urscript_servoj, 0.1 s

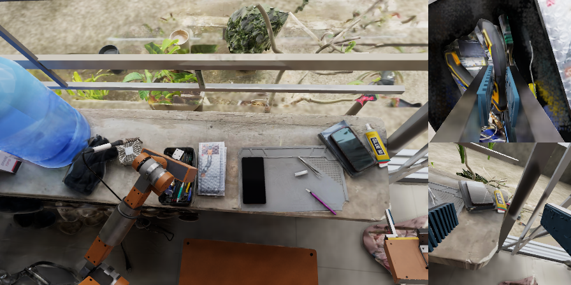R joints 70 -69 -83 -118 14 29 -8, 392 -401 143, 94 -1 -35, 10 -96 27, 88. L joints -108 -89 123 -98 -8 99 -15, 513 248 41, 22 -8 -97, -34 -94 0, 13. Camera 304 33 870, 34 12 -93, 8 -99 -10
servoj([1.2147, -1.2055, -1.4484, -2.0640, 0.2387, 0.5049, -0.1399]) # right
rq_move(0) # right
servoj([-1.8901, -1.5453, 2.1487, -1.7189, -0.1412, 1.7360, -0.2630]) # left
rq_move(218) # left

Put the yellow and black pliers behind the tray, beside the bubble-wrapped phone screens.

servoj([1.2115, -1.2026, -1.4482, -2.0585, 0.2392, 0.4965, -0.1389]) # right
servoj([-1.9171, -1.5501, 2.1455, -1.7008, -0.1518, 1.7436, -0.2614]) # left
rq_move(255) # left
